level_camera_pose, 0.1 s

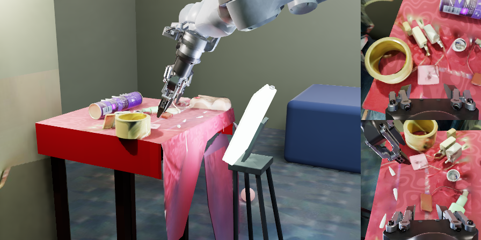R -29 291 1365, -26 85 -46, -88 0 48, 41. L -54 298 1220, -41 91 10, 22 0 97, 64. Camera 347, 0 26 97, 100 0 0
R493573591474585454412500548041 L487575555459591510522500597064

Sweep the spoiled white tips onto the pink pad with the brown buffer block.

R492574590474585454413500548040 L486576555458590509523500597064
